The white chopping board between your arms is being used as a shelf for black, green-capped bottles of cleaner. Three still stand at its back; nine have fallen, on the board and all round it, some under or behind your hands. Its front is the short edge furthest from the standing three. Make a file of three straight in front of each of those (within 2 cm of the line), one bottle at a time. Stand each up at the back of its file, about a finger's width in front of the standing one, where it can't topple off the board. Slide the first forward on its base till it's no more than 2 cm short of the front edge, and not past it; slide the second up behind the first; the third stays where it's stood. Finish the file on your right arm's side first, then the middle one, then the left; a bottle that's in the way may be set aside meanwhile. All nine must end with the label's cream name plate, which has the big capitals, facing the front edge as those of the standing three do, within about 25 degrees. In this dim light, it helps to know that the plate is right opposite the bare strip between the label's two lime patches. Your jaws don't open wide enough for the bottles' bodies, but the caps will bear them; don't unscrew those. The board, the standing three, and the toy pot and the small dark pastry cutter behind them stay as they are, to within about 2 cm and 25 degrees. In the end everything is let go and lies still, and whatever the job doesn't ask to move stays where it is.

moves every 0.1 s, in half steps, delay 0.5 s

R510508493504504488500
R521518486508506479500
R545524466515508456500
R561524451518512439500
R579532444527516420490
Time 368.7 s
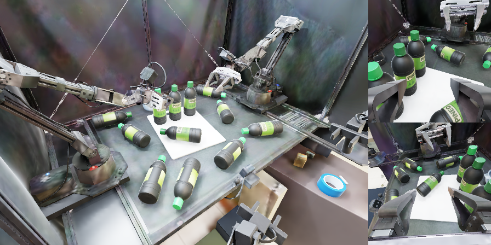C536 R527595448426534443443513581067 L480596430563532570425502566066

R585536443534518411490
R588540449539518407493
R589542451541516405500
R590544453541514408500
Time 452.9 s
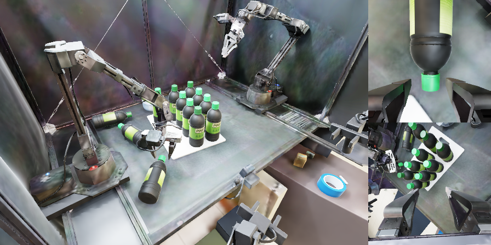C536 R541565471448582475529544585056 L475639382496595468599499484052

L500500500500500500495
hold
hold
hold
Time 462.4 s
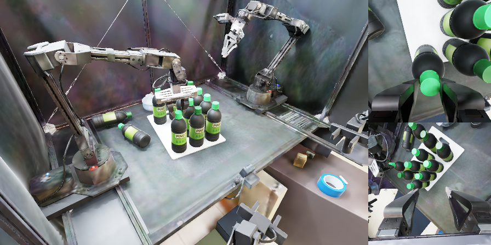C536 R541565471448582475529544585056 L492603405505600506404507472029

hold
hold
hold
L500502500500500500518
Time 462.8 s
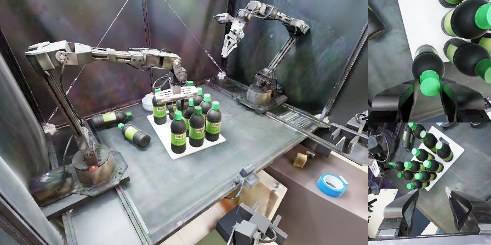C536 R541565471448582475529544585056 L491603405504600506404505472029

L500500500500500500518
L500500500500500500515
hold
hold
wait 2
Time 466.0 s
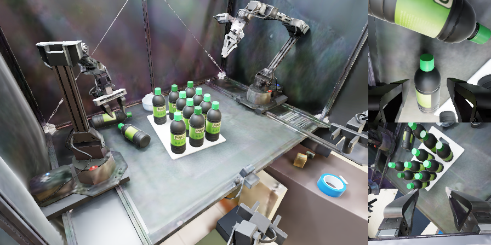C536 R541565471448582475529544585056 L418627441525595480435501424056

hold
hold
hold
hold
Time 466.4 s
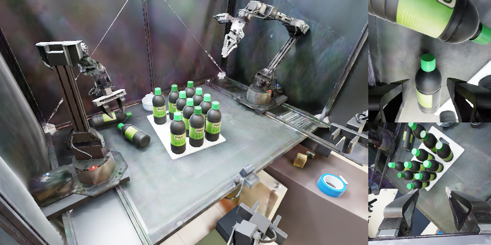C536 R541565471448582475529544585056 L418627440526594480436501424056

L506532495
L514564491
L520578487500500500495
L524574485500502500495
L520546490
L512520494
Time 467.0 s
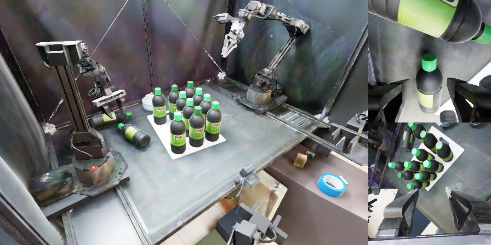C536 R541565471448582475529544585056 L418629440526594479436501423056

L508504496
L507502498
L507502498500502500492
L507502498500502500492
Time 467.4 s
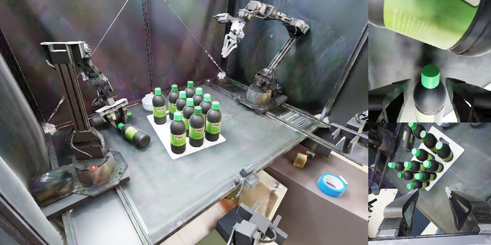C536 R541565471448582475529544585056 L420640438526594480437501423052

L506502499500500500495
hold
hold
hold
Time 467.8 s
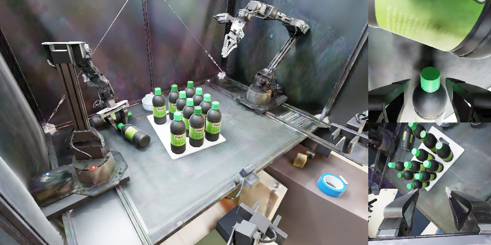C536 R541565471448582475529544585056 L420641438526594480436501423050

L501500498500500500460
L500500500499500502460
L499498502500500500471
L500500500500500500473
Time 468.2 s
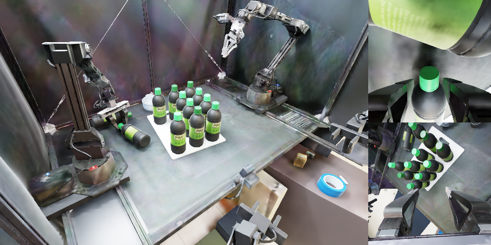C536 R541565471448582475529544585056 L421641437526594480436501423044

L499500502500500500473
L499500502500500500473
L498480503
L495460506502500501490
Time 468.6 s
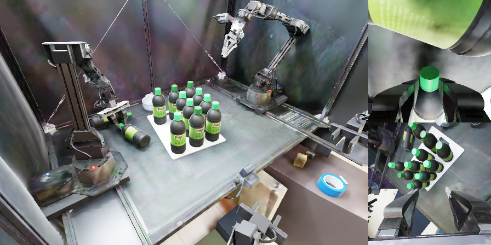C536 R541565471448582475529544585056 L421641437526594480436501423028

L488416513505500504490
L483380520508500506490
L490362513510500507490
L501360506510500507490
L527382480510500507490
L553406462511500506490
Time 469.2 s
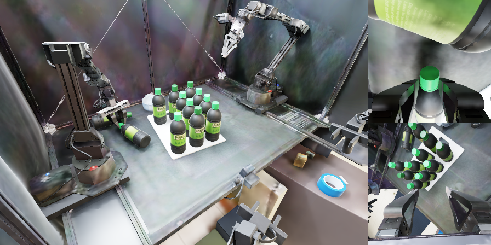C536 R541565471448582475529544585056 L421637437526594478436500423028

L575434446509502504490
L582456434505502504490
L571466438
L557466450503502500490
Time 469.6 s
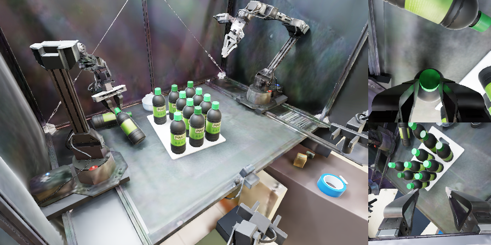C536 R541565471448582475529544585056 L421615436522596481436499423028

L540450473509516502490
L531436488512530504490
L534438508519560504490
L540448520525584506490
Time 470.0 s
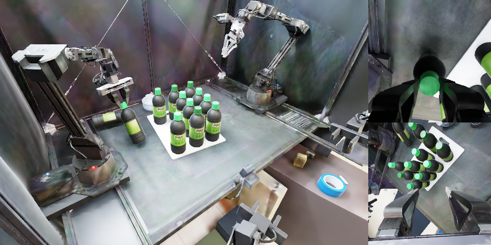C536 R541565471448582475529544585056 L434606426518597485436500424028

L550464527526598505490
L554474531522602504490
L556486532518602503490
L559488534516602502490
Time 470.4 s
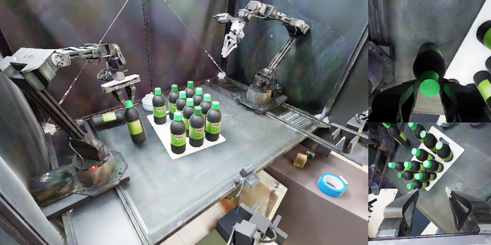C536 R541565471448582475529544585056 L440600422514598486426501433028

L560492533512602501490
L564492535510602497490
L564496535510598497490
L564498535508596496490
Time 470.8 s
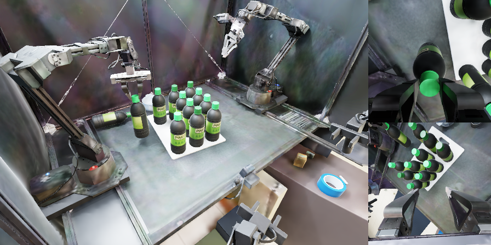C536 R541565471448582475529544585056 L449596425504600492400504496028

L554494531508576496490
L542492527506556495490
L524488518505528496490
L514486515505510496490
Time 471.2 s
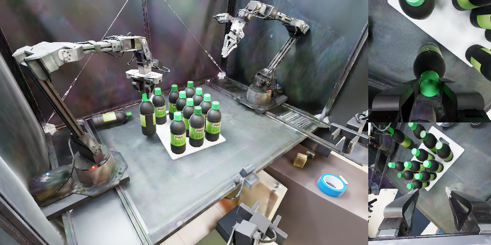C536 R541565471448582475529544585056 L458596429500600494414503551028

L510484510505504496490
L507482510505502496490
L507484510505502496490
L507484510505502496490
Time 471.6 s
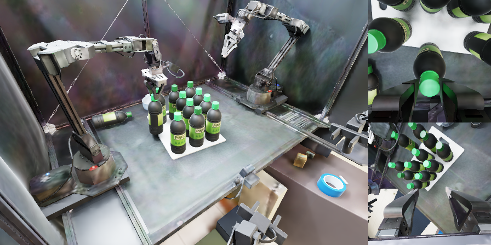C536 R541565471448582475529544585056 L466598432499600495445504583028

L504488505
L503492502
L502494501
L500494503
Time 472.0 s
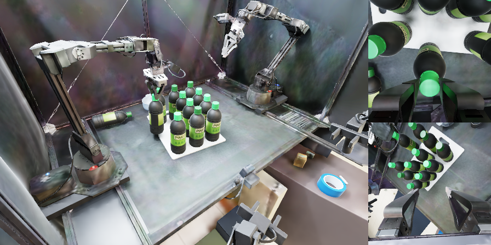C536 R541565471448582475529544585056 L467598433499600496447503584028

hold
hold
hold
L508502503504516498490
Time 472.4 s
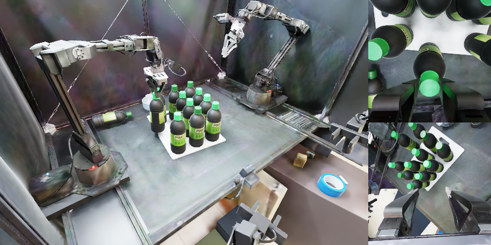C536 R541565471448582475529544585056 L467597433500600497447502585028

L517506508505532496490
L529512514505546496490
L536516515504556498490
L538528516503552500490
L536534515501546498490
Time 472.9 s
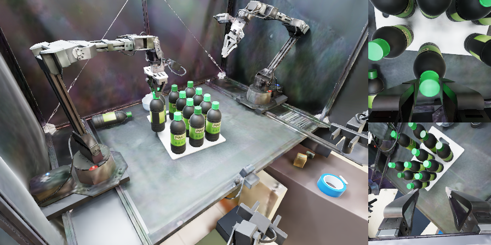C536 R541565471448582475529544585056 L467596434500600498450502586028

L524536511500528500490
L511534506500510500490
L504524501
L500520497
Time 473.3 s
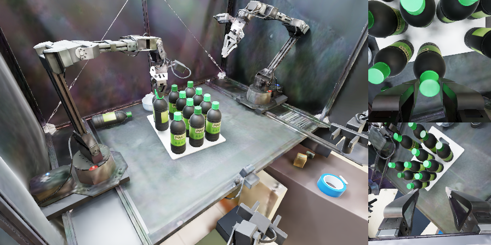C536 R541565471448582475529544585056 L472598436502600500476500597028

L496516495
L495516494
L503512482
L508512469
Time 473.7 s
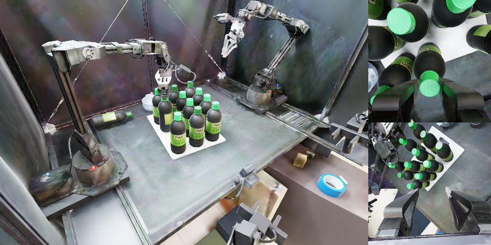C536 R541565471448582475529544585056 L476602438504600502491498600028

L520510450
L527502440
L530502430
L530502430
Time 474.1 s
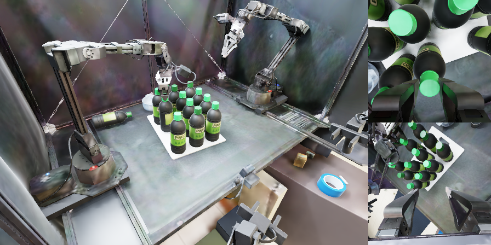C536 R541565471448582475529544585056 L476602438504600502491498600028

L524502441
L519500452
L509500472500526500490
L501500486500554500490
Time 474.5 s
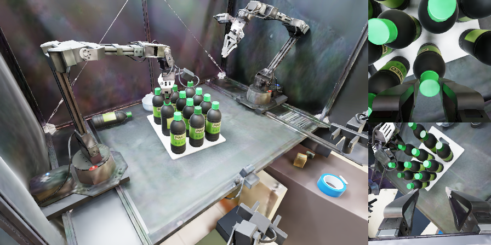C536 R541565471448582475529544585056 L480603430503600501491499600028

L495502494500576500490
L494502495500584500490
L494502495500588500490
L492502497499590502490
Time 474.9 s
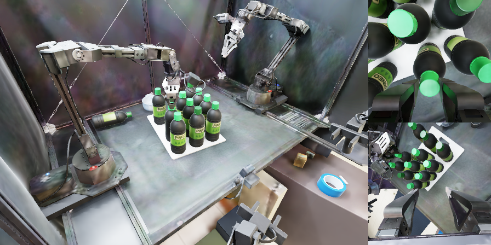C536 R541565471448582475529544585056 L485603421503600501497499600028

L492500497499590502490
L494502495499590502490
L496500499498588499490
L496500499498588499490
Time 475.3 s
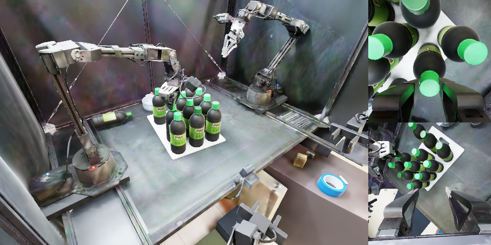C536 R541565471448582475529544585056 L485603420503600500550498587028

L496502499500588500490
L494502501500588500490
L493502502499578502490
L493502502499566502490
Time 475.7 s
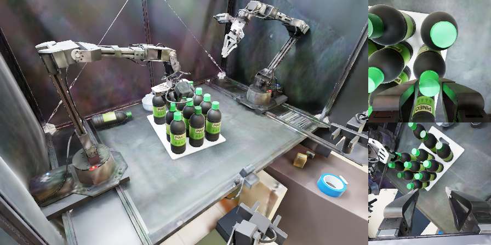C536 R541565471448582475529544585056 L485603419503600499587498549028

L495500504499536502490
L496500502499512502490
L498502503
L498500503
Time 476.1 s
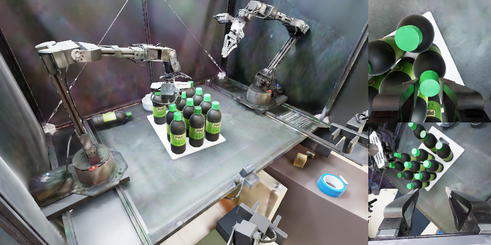C536 R541565471448582475529544585056 L484603419502600498599498486028

L498502503
L498502503
hold
L498500503
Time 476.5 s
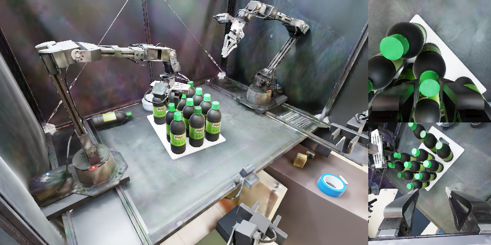C536 R541565471448582475529544585056 L484603419501600498595498470028

hold
hold
hold
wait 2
L500502500500500500518
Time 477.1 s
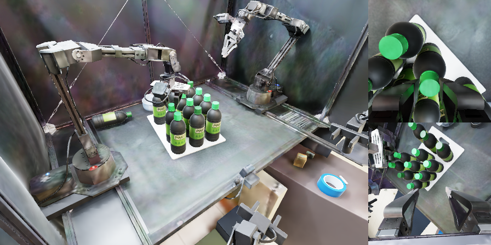C536 R541565471448582475529544585056 L484603419501600497595498470028

L500500500500500500518
L500500500500500500515
L498504496
L498504496
hold
L497504498
L498480499
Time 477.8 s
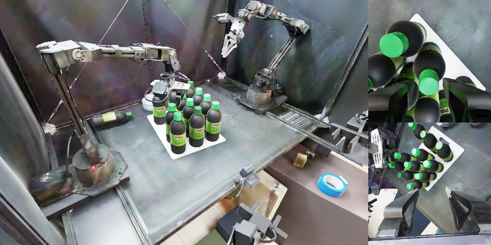C536 R541565471448582475529544585056 L484603420501600498595498470044

L498460499
L483438510500482500500
L469426522500464503500
L442446541501432506507
L425472554501410508507
L413496563503396510509
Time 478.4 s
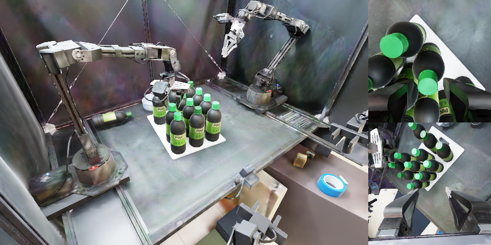C536 R541565471448582475529544585056 L484600419500600497595499470044

L408512566502392511506
L407526565502390511500
L405542564500390513500
L407552565503394512500
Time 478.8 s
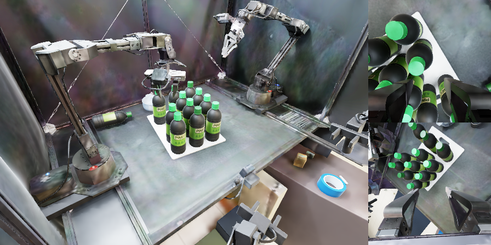C536 R541565471448582475529544585056 L475592425499600496600502506050

L407558568503396512500
L407564571504396511500
L406568572504398511500
L406576572506404509500
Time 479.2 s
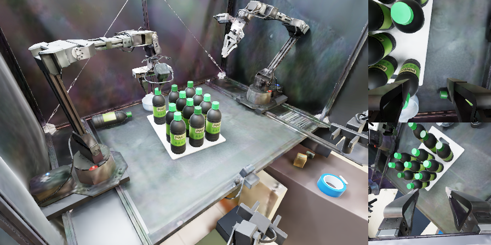C536 R541565471448582475529544585056 L459594437495600496572506570055

L406580572507408508500
L410590567507420508500
L413594563507432508500
L442582544506458505500
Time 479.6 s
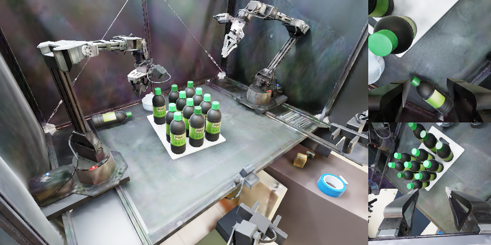C536 R541565471448582475529544585056 L444604449492600495512506599055

L462566527503480502500
L483540510502494501500
L493520500
L495510496
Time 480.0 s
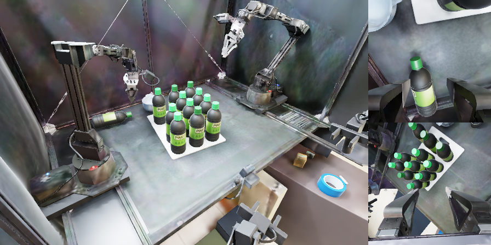C536 R541565471448582475529544585056 L430617460491599493465503594055

L497506498
L497504498
L497504498
hold
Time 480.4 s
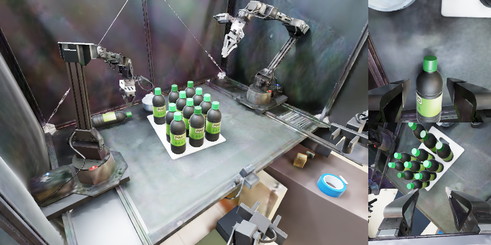C536 R541565471448582475529544585056 L423626465491599495453500588055

hold
hold
hold
hold
